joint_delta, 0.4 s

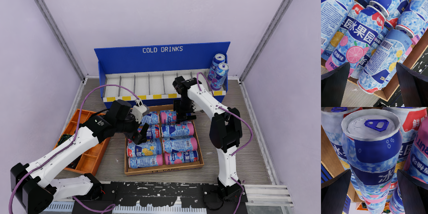R joints 25 122 109 -76 0 109, 372 -95 108, 0 0 -100, -99 -11 0, 75. L joints -37 71 61 -40 14 2, 230 88 186, 35 -57 -74, -72 -67 17, 77. Camera -95 -21 892, 56 2 -83, 1 -100 -2

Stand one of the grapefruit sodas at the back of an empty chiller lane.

R497527502500501498456 L442718750238379808499
